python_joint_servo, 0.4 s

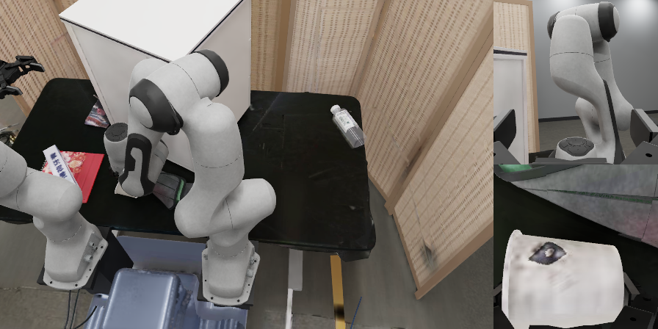R joints 24 12 30 -156 -29 174 54, 206 123 53, 4 15 -99, -31 -94 -15, 66. L joints -12 -11 58 -131 -47 42 90, 257 297 491, -26 -96 13, -96 26 0, 85. Camera -442 -343 1200, 56 5 -83, 9 -100 0
right.servo_j([0.412, 0.211, 0.526, -2.724, -0.498, 3.037, 0.939])
right.gripper.move(0.066)
left.servo_j([-0.201, -0.191, 1.021, -2.282, -0.826, 0.727, 1.565])
left.gripper.move(0.085)

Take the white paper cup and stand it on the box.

right.servo_j([0.084, 0.010, 0.976, -2.749, 0.091, 2.900, 0.498])
